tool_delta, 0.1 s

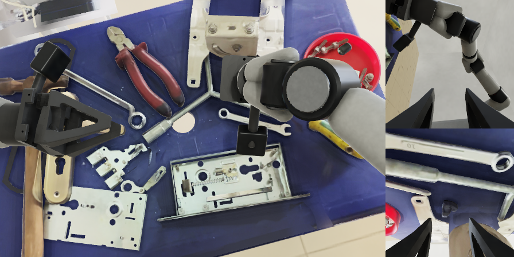R 62 629 258, 4 91 41, -100 0 10, 41. L -138 487 140, 99 -9 -6, -9 -100 0, 34. Camera 674, -6 96 27, 100 6 0

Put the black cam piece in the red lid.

R499501500500500500501 L502502500501500500501
